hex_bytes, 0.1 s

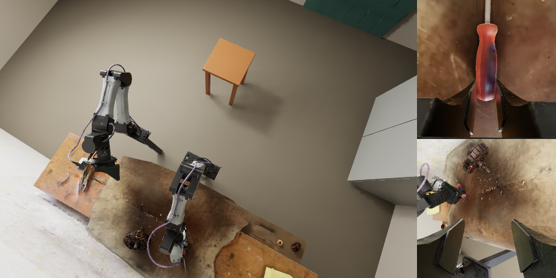R -442 999 62, 1 42 -91, -58 74 34, 69. L -142 1179 -245, 12 81 -57, -98 1 -19, 26. Camera 1278, 0 97 23, 100 0 0

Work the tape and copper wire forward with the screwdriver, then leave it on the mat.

800800800800800800346800800800800800800FFF
